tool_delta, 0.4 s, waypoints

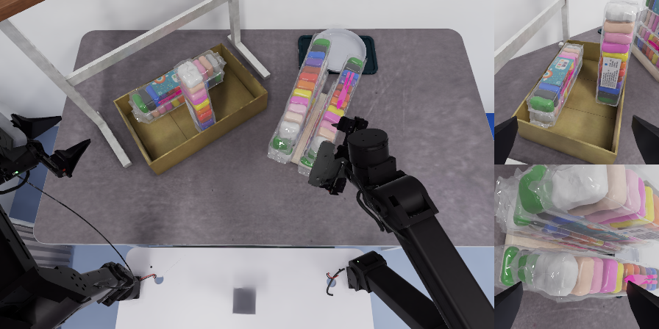R 180 630 284, -21 67 71, 23 -67 70, 86. L -383 572 290, 56 41 72, 79 0 -61, 88. Camera 868, -1 94 35, 100 1 0

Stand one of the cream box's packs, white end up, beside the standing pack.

R532527504518489451495 L503503500499501500500
